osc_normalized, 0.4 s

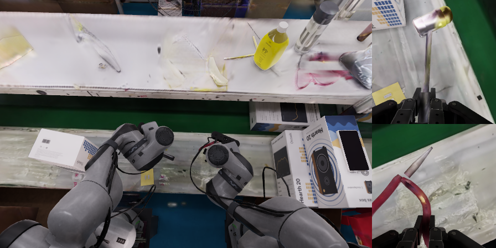R 317 -140 179, 21 -13 -97, -41 -91 3, 14. L 352 201 174, 13 34 -93, 94 -34 1, 17. Camera 73 2 1204, 37 1 -93, 3 -100 0

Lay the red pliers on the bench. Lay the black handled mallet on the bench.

[-0.008, 0.131, -0.516, 0.032, -0.004, -0.074, 1.00, 0.053, 0.029, -0.499, -0.041, 0.019, 0.128, 1.00]
